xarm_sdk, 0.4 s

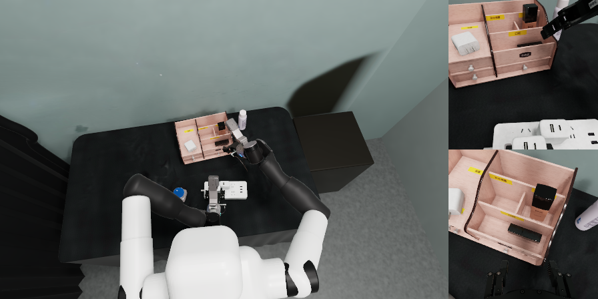R 590 -99 149, 57 30 -77, 47 -88 0, 58. L 390 -7 80, 75 -8 -66, -10 -100 0, 47. Camera 24 -38 1240, 45 -2 -89, -9 -100 -2
right.set_servo_cartesian([589.6, -98.6, 149.2, 179.6, -40.0, 28.3])
right.set_gripper_position(678)
left.set_servo_cartesian([389.9, -7.0, 79.6, 179.9, -48.9, -5.6])
left.set_gripper_position(557)

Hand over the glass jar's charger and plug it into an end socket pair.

right.set_servo_cartesian([589.5, -98.5, 149.1, 179.8, -40.0, 28.3])
right.set_gripper_position(662)
left.set_servo_cartesian([389.7, -7.6, 72.2, 179.9, -48.9, -5.7])
left.set_gripper_position(29)
